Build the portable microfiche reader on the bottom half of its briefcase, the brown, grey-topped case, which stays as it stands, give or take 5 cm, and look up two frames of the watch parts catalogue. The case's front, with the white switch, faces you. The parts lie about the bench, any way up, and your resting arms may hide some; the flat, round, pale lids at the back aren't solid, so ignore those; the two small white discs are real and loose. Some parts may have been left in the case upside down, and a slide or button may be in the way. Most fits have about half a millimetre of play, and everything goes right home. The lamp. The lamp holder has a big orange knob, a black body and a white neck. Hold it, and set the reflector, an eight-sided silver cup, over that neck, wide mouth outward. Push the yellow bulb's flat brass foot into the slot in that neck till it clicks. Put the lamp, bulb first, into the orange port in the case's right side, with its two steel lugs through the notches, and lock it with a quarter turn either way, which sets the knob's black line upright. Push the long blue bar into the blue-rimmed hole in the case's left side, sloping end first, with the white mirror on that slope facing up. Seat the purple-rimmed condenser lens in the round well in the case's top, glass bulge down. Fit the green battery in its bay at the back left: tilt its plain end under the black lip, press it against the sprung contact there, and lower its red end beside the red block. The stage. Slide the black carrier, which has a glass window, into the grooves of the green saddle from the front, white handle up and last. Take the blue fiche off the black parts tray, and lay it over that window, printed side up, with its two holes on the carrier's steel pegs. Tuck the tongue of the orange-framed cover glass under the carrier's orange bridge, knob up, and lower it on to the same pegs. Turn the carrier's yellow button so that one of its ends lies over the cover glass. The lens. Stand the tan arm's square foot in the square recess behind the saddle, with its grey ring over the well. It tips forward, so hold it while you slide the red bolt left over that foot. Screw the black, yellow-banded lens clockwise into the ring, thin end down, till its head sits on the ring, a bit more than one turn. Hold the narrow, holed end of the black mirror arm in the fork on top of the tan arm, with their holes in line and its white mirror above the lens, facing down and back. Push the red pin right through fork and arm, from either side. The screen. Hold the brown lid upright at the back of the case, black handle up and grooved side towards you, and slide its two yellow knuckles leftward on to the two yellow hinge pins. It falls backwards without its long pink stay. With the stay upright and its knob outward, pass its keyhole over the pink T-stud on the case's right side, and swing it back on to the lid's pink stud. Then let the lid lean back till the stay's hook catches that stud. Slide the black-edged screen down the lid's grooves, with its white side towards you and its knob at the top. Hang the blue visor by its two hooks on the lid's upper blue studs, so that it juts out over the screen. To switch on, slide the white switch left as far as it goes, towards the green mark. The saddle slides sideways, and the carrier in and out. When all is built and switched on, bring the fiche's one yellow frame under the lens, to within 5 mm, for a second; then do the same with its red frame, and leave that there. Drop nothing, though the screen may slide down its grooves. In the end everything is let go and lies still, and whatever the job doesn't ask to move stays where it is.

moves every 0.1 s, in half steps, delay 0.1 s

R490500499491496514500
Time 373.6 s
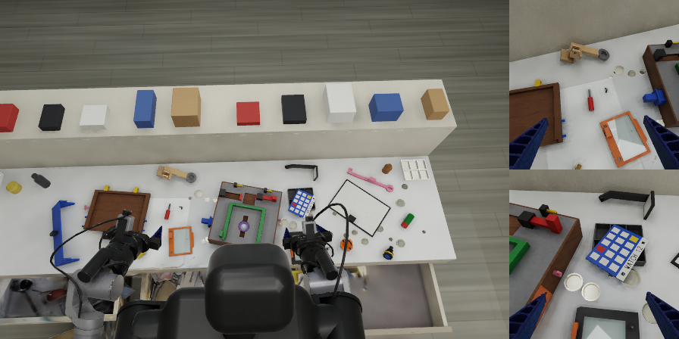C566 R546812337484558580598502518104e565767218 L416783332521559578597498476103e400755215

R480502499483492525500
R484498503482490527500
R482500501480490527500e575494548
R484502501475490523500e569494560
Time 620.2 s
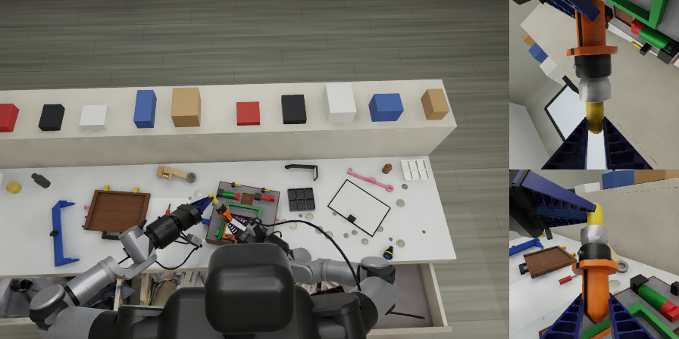C566 R479801343420505560560511579026e589758280 L469785355571530563439570536017e380740260

L500500500
R498496500 L500500500500500500490
hold
hold
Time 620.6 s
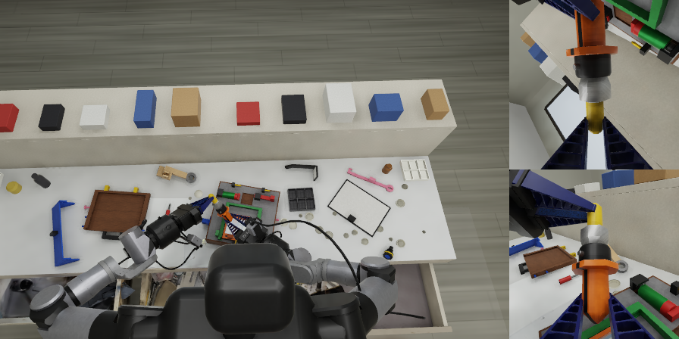C566 R479801343420505560560511579026e589758281 L469785355571530564439570536017e380740260

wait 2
L502504498
L504506496
L506510494
L500500500
L500500500
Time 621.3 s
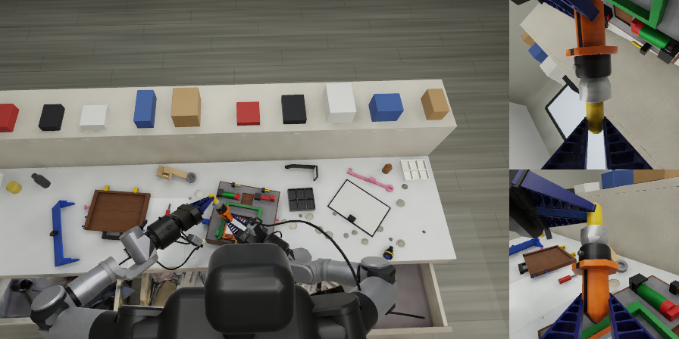C566 R479801343420505560560511579026e589758281 L469785355571529564439570537017e381741260

L500500498
L500500498
L498500498
L498498498
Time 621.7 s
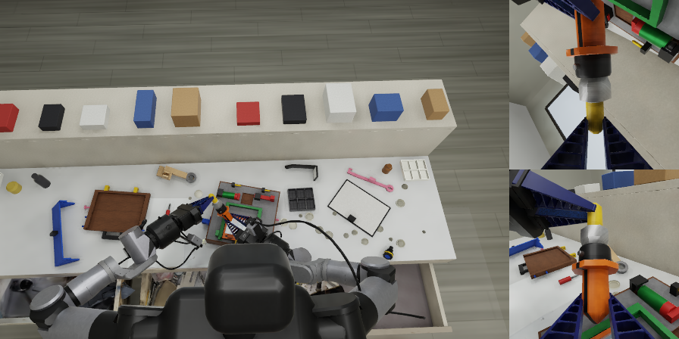C566 R479801343420505560560511579026e589758281 L469784355571529564438570537017e380740260

L498498498
hold
hold
hold
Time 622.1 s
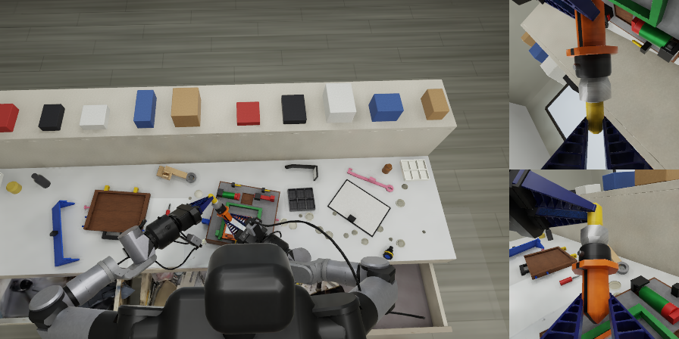C566 R479800343420504560560511579026e589758281 L469784354571530564438570537017e380740259

L498502498498494504490
L496504498494490508490
L498502500500498500490
L502502500506508492490
L500504500508512492490
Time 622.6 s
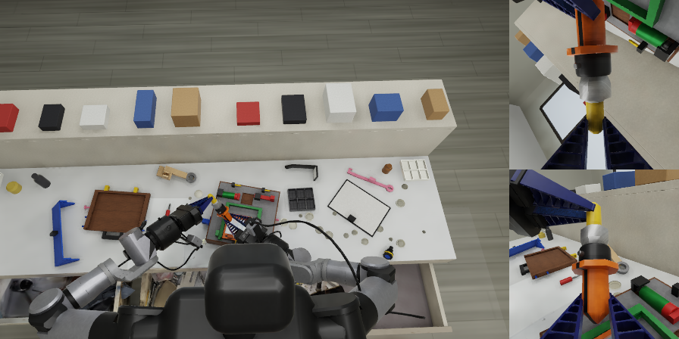C566 R479800343420504560560511580026e589758281 L468784354570531565437570535017e380741258

L502500502508512494490
L500500502502502500490
L498500500494492506490
L498498498492488508490
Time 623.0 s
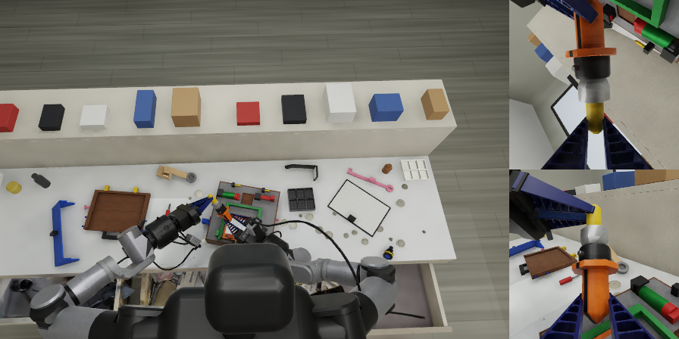C566 R479801343420504560560511580026e589758281 L469784354573528563440570539017e380740260

L498498498494488508490
L500500500500498502490
L500500500506508494490
L500502502508512492490
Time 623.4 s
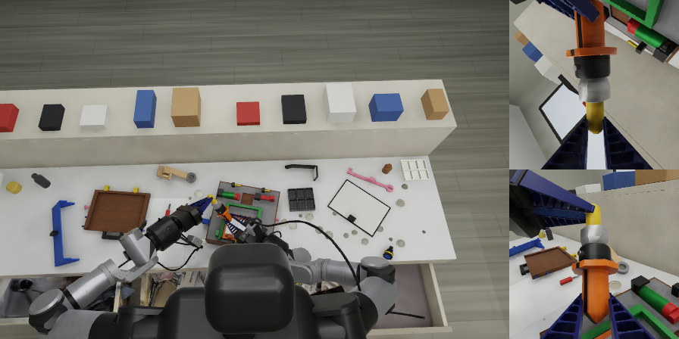C566 R479800343420504560560511580026e589758281 L468784354569531565437570534017e380741258

L500502502508512492490
L500502502502502500490
L500502502494492508490e498498496
L500498500496494506490
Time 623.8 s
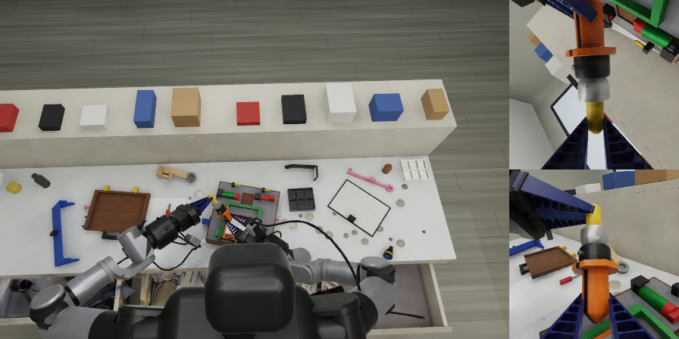C566 R479801343420505560560511579026e589758281 L468784354573528563440570538017e380740260

hold
hold
hold
L500502500
L502504498
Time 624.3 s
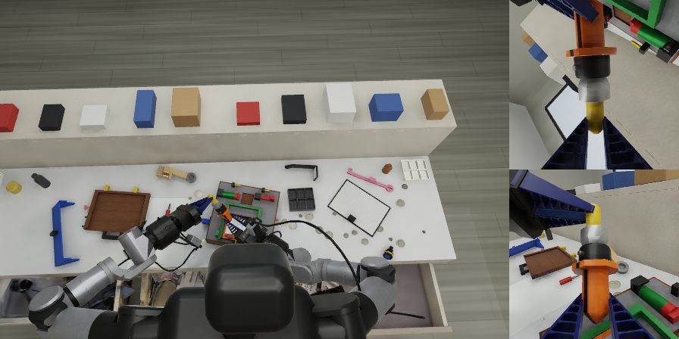C566 R479801343420504560560511579026e589758281 L468784354571530564438570537017e380740259

L504506496
L504506496
L504506496
L504506496
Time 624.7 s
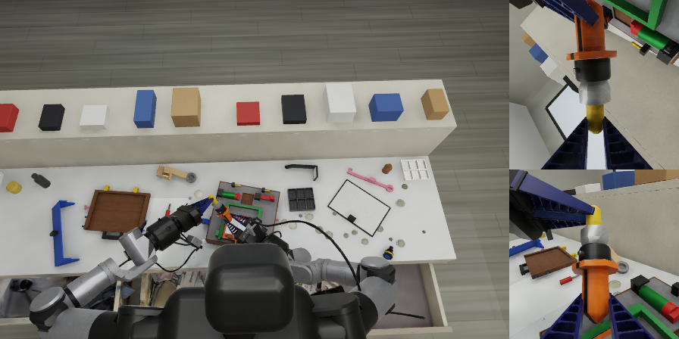C566 R479801343420504560560511579026e589758281 L469785354571529564438570537017e380741259

L504506496
L504508496
L504508494
L504506494
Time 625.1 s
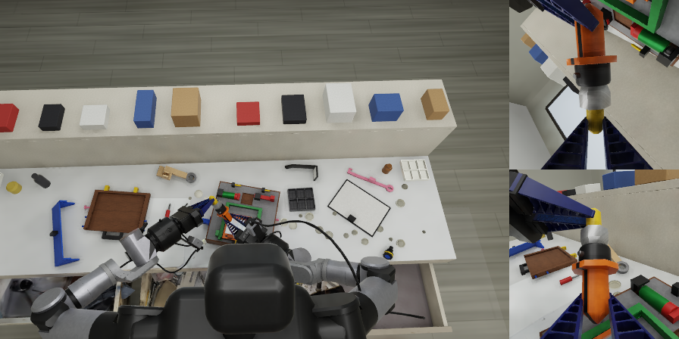C566 R479801343420505560560511579026e589758281 L470786353571529564438569537017e381742258

L504506496
L506508496
L504506496
L502504496
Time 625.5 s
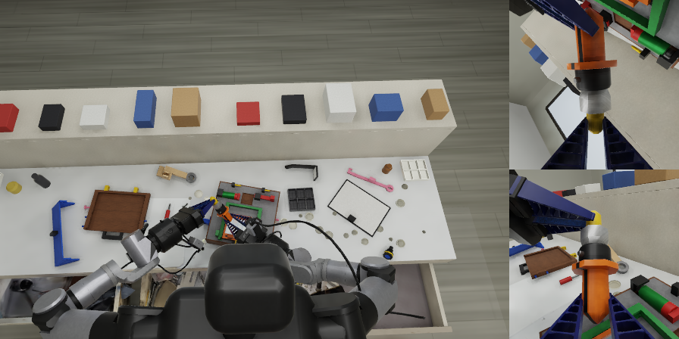C566 R479801343420505560560511579026e589758281 L470786353571529564438569537017e381743258

L502504496
L502504498
L502504498
L502504498
L502504498
L502502498
L500500500
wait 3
L502502498
L502504498
L502504496
L504506496
L504506494
L500500500
hold
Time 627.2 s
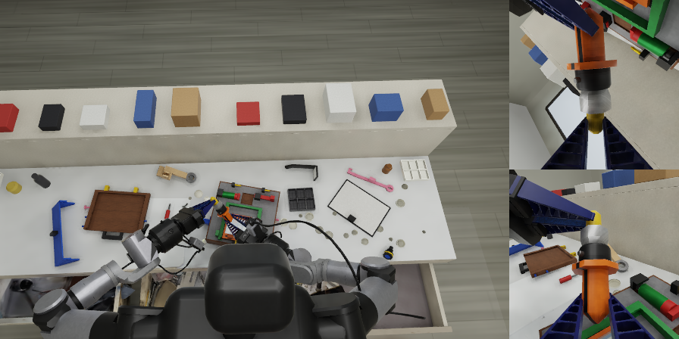C566 R479801342420505560560511579026e589758280 L470787353571529564438569537017e382743258

hold
hold
hold
L500502498500500500514
L500502498500500500510
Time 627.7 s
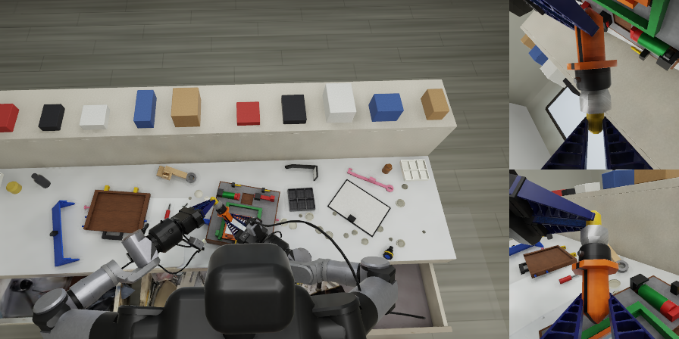C566 R479801343420505560560511579026e589758281 L470787353571529564438569537018e381743258

L500502500500500500506
R502508496 L500496502
R502508496
R502508498
